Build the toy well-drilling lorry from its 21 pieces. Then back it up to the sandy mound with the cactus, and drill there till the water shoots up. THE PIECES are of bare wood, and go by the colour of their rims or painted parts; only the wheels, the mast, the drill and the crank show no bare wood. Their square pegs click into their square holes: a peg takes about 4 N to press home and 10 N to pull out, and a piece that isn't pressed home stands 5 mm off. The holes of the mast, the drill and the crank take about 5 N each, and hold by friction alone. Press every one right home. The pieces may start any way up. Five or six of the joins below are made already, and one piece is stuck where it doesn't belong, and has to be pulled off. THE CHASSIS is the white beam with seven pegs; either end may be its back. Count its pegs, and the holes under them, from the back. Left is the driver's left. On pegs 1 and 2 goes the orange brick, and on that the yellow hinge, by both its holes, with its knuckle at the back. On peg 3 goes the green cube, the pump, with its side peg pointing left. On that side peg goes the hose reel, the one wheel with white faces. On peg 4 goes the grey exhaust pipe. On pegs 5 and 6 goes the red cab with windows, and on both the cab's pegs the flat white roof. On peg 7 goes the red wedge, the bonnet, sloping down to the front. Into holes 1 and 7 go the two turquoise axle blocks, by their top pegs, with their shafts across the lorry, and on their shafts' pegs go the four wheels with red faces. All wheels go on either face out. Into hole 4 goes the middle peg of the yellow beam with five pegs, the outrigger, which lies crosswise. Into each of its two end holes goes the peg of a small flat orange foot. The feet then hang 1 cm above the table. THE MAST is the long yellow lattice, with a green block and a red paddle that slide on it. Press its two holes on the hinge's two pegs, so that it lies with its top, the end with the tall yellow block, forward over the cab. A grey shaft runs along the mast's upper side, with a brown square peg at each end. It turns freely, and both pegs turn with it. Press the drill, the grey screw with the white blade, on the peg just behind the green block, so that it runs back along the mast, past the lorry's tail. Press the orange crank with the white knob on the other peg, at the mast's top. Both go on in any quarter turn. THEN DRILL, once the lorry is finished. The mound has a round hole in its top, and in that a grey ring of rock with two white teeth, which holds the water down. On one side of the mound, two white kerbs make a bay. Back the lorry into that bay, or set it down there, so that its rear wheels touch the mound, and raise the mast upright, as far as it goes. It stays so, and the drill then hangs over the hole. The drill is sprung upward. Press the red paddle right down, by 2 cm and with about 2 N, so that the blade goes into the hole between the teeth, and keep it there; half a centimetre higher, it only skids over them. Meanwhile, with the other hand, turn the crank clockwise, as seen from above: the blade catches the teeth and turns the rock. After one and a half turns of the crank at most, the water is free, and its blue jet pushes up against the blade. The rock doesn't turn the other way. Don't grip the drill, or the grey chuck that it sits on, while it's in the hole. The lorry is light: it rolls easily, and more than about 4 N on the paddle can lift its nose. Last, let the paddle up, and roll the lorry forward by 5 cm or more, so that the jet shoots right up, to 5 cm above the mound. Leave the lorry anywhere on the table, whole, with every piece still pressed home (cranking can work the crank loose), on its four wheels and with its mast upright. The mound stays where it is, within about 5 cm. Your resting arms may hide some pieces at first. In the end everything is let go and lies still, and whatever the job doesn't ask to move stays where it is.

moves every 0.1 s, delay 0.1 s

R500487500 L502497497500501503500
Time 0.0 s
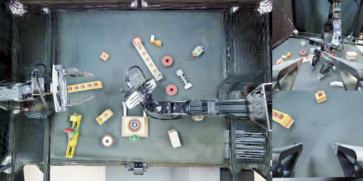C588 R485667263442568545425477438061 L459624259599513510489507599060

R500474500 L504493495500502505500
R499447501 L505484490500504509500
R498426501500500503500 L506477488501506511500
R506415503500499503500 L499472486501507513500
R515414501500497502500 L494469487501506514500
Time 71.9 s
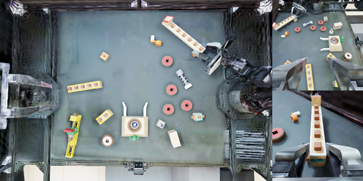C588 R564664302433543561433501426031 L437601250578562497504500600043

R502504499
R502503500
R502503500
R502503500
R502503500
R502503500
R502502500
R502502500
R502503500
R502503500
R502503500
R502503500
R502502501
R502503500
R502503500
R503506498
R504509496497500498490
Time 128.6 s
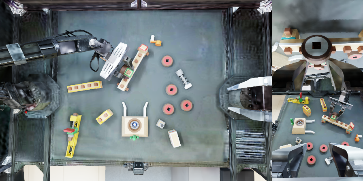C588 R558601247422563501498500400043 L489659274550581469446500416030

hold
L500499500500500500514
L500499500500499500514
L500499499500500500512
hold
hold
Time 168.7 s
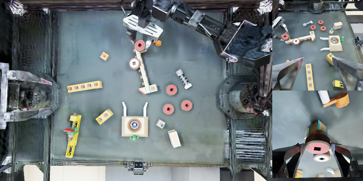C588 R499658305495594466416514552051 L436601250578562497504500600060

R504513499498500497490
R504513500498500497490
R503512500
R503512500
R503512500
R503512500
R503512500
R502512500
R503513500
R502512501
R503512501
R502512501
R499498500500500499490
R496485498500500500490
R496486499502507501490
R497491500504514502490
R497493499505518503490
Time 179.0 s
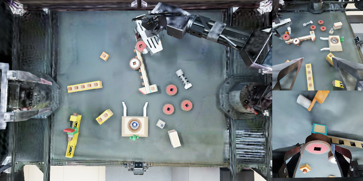C588 R500660305480597491458499591051 L436601250578562497504500600060

R512518500501500493490
R508518502502499497490
R510518503500500496490
R512517503498500495490
R507512501497500497490
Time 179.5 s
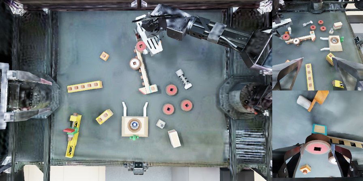C588 R500660305480598493459498591051 L436601250578562497504500600060

R502506500497500499490
R499502500498501500490
R497497498498500501490
R497498498
R498497500
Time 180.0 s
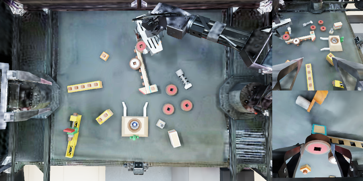C588 R500661305480598491459500591051 L436601250578562497504500600060

R498498500
R498498499
R498498500
R498499500
R498499500
R498498500
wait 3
R499500500500500500514
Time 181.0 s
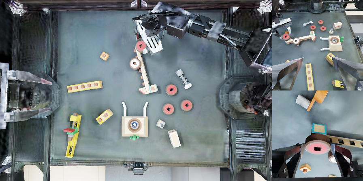C588 R500660305480597490459501591051 L436601250578562497504500600060

R500500500500501500511
R500500500500500500509
hold
hold
R500498500
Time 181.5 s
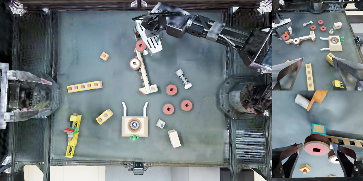C588 R500661304480597490459501591060 L436601250578562497504500600060

R500498500
R499498500
hold
R499498500
R500498500
R502485501
R504473501
R504464480499491502500
R504460461497482505500
R506468440495474507500
R509476428493470508500
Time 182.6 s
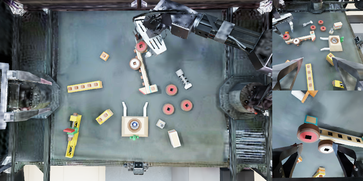C588 R501651296480597484446503584060 L436601250578562497504500600060

R513482425493469509500
R517483426492470509500
R523489428492470509500
R528494429492469508500
R534506433493469507500
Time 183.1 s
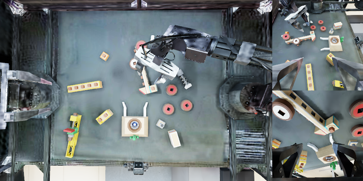C588 R507645265480591464412500548060 L436601250578562497504500600060

R538515436494470506500
R542528448495473502500
R544538459497476499500
R541540472499480497500
R537538479499484496500
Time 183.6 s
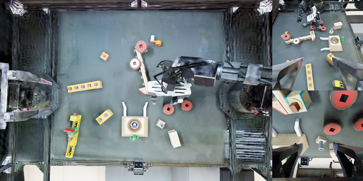C588 R523654241494587451400496506060 L436601250578562497504500600060

R525534485499491497500
R514532489499496497500
R507522493
R505513496
R506507498
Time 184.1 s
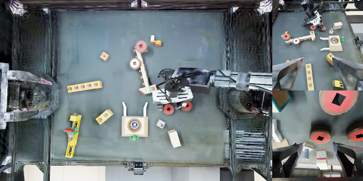C588 R529665236501587450400498494060 L436601250578562497504500600060

R506505499
R505504499
R505505499
R505504499
R505504499
R505504499
R505504499
R505505499
R505505498
R505505499
R505504499
R505504499
R507509498
R507514496
R508518495500501498500
R508519494
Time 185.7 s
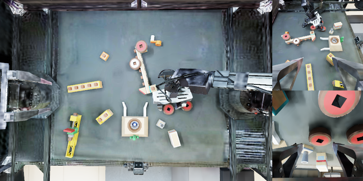C588 R530668236501587450400498494060 L436601250578562497504500600060

R508519495
R508519495499501497500
R507514497499501497500
R507509497
R505504498
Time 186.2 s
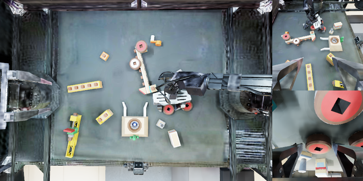C588 R530673234501587450400499495060 L436601250578562497504500600060

R504503499
R505503499500500498460
R504503499500500499460
R504503499500500498460
R503503499500501499460
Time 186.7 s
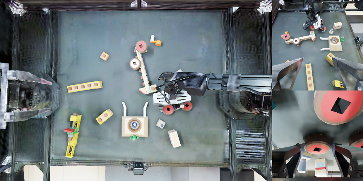C588 R531673234502587450400499495051 L436601250578562497504500600060

R503503499500501499460
R504503499
R504503499
R504503499
R504503499
R504503499
R504503499
R503502499
R504503499
R504503499
R504503499
R503503499
R504503499
R504503500
R503502499
R503502500
R502502499
R503502499
R503503499
R501490500
R498478500500501499490
R489466509503512497490
R478460518506522495490
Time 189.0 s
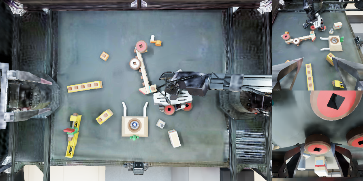C588 R531670234503587450400502498051 L436601250578562497504500600060

R472464526508529493490
R470469530508531494490
R470471533508533495490
R471470534508534496490
R472474533507533498490
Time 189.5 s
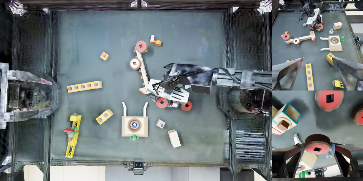C588 R520658244494592461410512543051 L436601250578562497504500600060

R472478532506532499490
R475484529505529501490
R478491527504525502490
R488503519502515502490
R495512513501507502490
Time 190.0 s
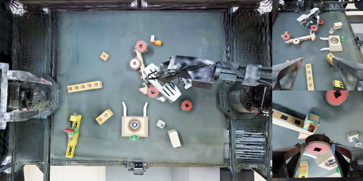C588 R511652255482595474437509577051 L436601250578562497504500600060

R500512508501503501490
R503508505
R502504502
R502502503
R502502503
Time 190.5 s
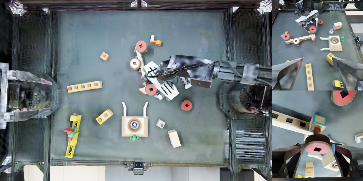C588 R509655256479595476440507580051 L436601250578562497504500600060

R502502503
R502502503
R502502502
R502502502
R502502502
R502502503
R502502503
R501501502
R502502502
R502502503
R504504504499500498490
R504506504
R505508506499499498490
R505508507
R505507506
R504504504
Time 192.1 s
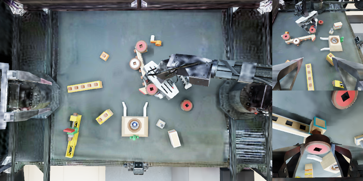C588 R510657257480595475439508579051 L436601250578562497504500600060

R502503503
R501503502
R502504501
R501504501
R501504500
R501503501
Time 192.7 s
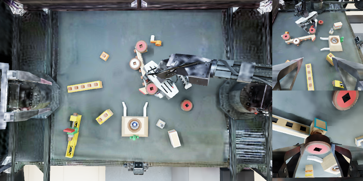C588 R510658258480595475439508579051 L436601250578562497504500600060

R502503501
R502503501
R502501500
R502501502
hold
hold
R502501501
R502501501
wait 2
R501500502
R502500502499500499490
R502500501
R502499501
R500499502
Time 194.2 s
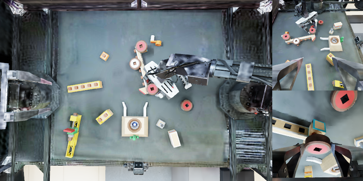C588 R511658257482595474439510579051 L436601250578562497504500600060

R500501501
R499500502
R499500500
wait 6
R499500502
R498499502501500501490
R499500503
R499499502
R499499502
hold
R499500502
hold
R499499502
hold
hold
R499499502
hold
hold
hold
hold
hold
R500501501
R501501501
R501502501
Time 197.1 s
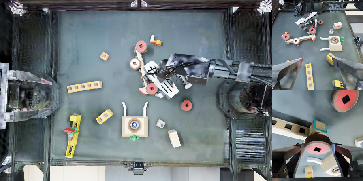C588 R511659258481595474439509579051 L436601250578562497504500600060

R502503501
R502505500
R503506499
R505508499500500498490
R506508500
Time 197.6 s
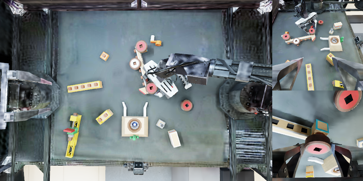C588 R510659258480595475439508579051 L436601250578562497504500600060

R507508500501499497490
R507509500501499497490
R508509500501499497490
R507508500500499497490
R507509500500499497490
R507509500500500497490
R508509500500500497490
R508509500500499497490
R507509500500500497490
R507508501
R507509501500500497490
R507508501500500497490
R507508500500500497490
R507508501500500497490
R507509500500500497490
R503500500499501498490
R497490500498502499490
R497491499
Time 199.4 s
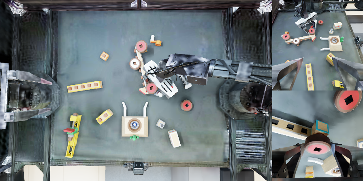C588 R510659258481595475439508579051 L436601250578562497504500600060

R496494500
R501498499
R506501497
R505501498
R505500498
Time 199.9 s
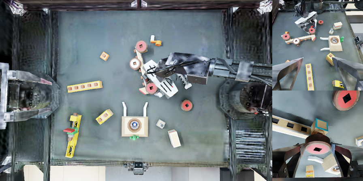C588 R510658258481595474439509579051 L436601250578562497504500600060

R503499498
R503499498
R503500497
R502500497
R503500497
R503499498
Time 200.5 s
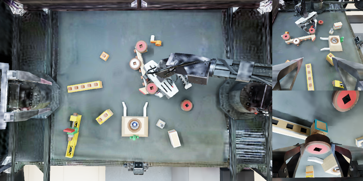C588 R510658258481595474440509579051 L436601250578562497504500600060

R503499498
R503500498
R503500497
R503499497
R503499497
R503500497
R503499498
R503499497
R503499497
R503499497
R503499497
R505499495499500498490
R506499495499500496490
R504499496
R501498497
R498499499
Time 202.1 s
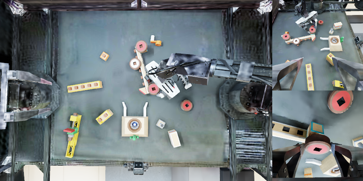C588 R512658257484595473440512579051 L436601250578562497504500600060

R497499500
R496499501
R495499501
R496500501
R496501500
R496500500
R497501501
R497501501
R497500501
R497500501
R497500501
R497500500
R497501500
R498500501
R498500501
R498500500
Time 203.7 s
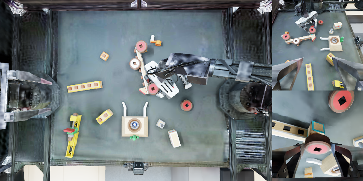C588 R512658258484595473440512579051 L436601250578562497504500600060

R496498501
R495498500501501501490
R496498500
R497498500
R498499499
R498500499
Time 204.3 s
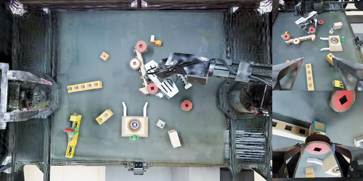C588 R511658258483595474441511580051 L436601250578562497504500600060

R498500499
R498500499
R499501498
R499501498
R499501498
hold
R499501498
hold
hold
hold
R500501499500499499490
R502500498500499498490
R501500498
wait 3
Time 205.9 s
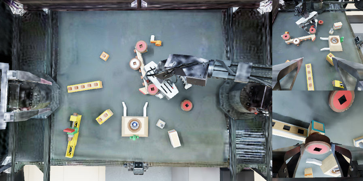C588 R511658257485595474440512579051 L436601250578562497504500600060

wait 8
R501501501
R502503501500501500490
R502504501
R503505501
R504506501
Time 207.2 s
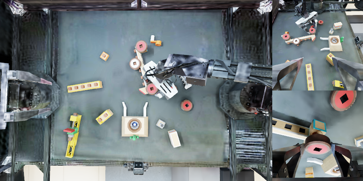C588 R511658258483595475441511580051 L436601250578562497504500600060

R506508500
R507508500
R507508502500501498490
R508508501500500497490
R508508502501499497490
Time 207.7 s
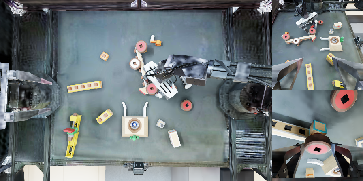C588 R511659258483595475441511580051 L436601250578562497504500600060

R507507501
R507506502
R506505501
R506504500
R506505501
R507506500
R506505500
R506505501
R506504500
R506504500
R506504500
R506504500
R505504500
R505503501
R505504501
R505504500
R505504501
R507509502500500497490
R509512502501499497490
R511515503502498496490
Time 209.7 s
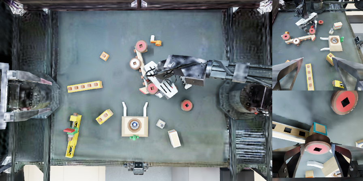C588 R511661258485596476441511580051 L436601250578562497504500600060

R513519505503498495490
R514516506501499494490
R515515506499500493490
R511515506499499496490
R509516507500499499490
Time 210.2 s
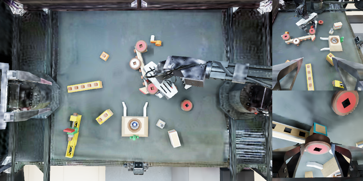C588 R511661258485596477439510579051 L436601250578562497504500600060

R511516504502500496490
R515515501504500491490
R512515501503500494490
R509516502502499498490
R510515504500499497490
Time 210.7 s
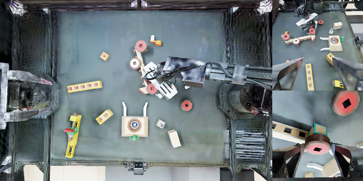C588 R511661258485597479439508579051 L436601250578562497504500600060

R512514504499500495490
R508508502498500496490
R504504500497501498490
R502501500497501499490
R499497499497501500490
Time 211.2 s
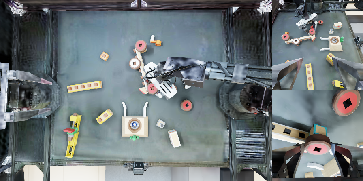C588 R511662258485596478440509580051 L436601250578562497504500600060

R500498498
hold
hold
hold
hold
hold
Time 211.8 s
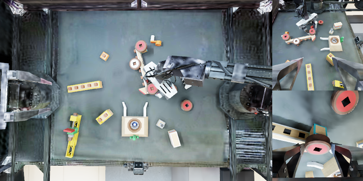C588 R511661258485596476441511580051 L436601250578562497504500600060

hold
hold
R504505502501500499490
R507509503502499497490
R511514504502499495490
R513517503503498494490
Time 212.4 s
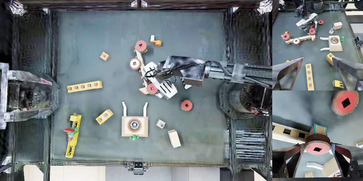C588 R511662258486596476440511579051 L436601250578562497504500600060

R514515505501499493490
R515514507499500492490
R511514507499500496490
R506515507500500500490
R510515502503500496490
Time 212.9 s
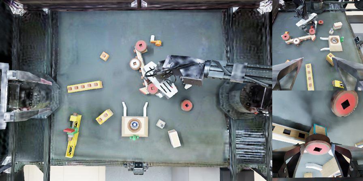C588 R512662258486596475439511578051 L436601250578562497504500600060

R513514499505500491490
R509514500505500495490
R506515502504499499490
R508514503501499498490
R511515505499500495490
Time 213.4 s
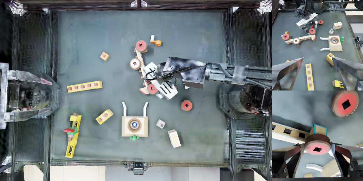C588 R512662258486597479439508579051 L436601250578562497504500600060

R506509502498501497490
R500504500497502499490
R498500499498502500490
R496496497498501501490
R497498498
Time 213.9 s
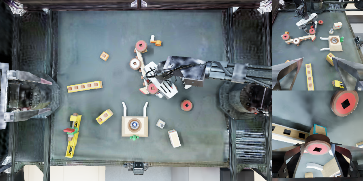C588 R512662258486596477440511580051 L436601250578562497504500600060

R497498498
R498499499
hold
hold
hold
R499499499
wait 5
R499499500500500500514
R499499500500500500511
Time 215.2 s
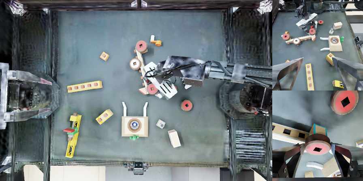C588 R511662258485596476441511580051 L436601250578562497504500600060

R499500500500500500509
hold
hold
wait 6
R502487501
R504474502501499501500
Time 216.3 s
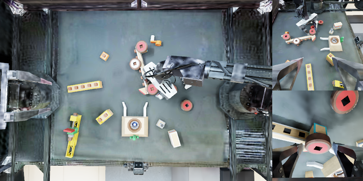C588 R511661258485596475441511580060 L436601250578562497504500600060

R508457500505488507500 L510497508502497498500
R511447497508478512500 L520495516504494496500
R514447494512471516500 L537491530508490493500
R518452491513468516500 L549487540511487490500
R521459488514467515500 L557485547515488488500
